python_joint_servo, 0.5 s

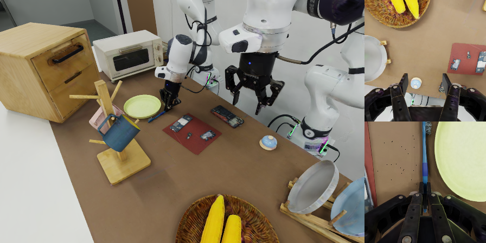R joints 4 10 27 -131 -27 144 45, 492 -106 18, 25 -10 -96, 16 -98 14, 8. L joints -2 -7 -8 -104 -3 92 -19, 501 327 306, -6 -1 -100, 24 -97 -1, 63. Camera 898 574 638, -44 -60 -67, -80 59 0
right.servo_j([0.077, 0.176, 0.463, -2.285, -0.478, 2.510, 0.780])
right.gripper.move(0.008)
left.servo_j([-0.032, -0.122, -0.139, -1.816, -0.051, 1.614, -0.340])
left.gripper.move(0.063)

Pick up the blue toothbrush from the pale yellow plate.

right.servo_j([-0.196, 0.138, 0.652, -2.391, 0.359, 2.718, 0.017])
right.gripper.move(0.000)
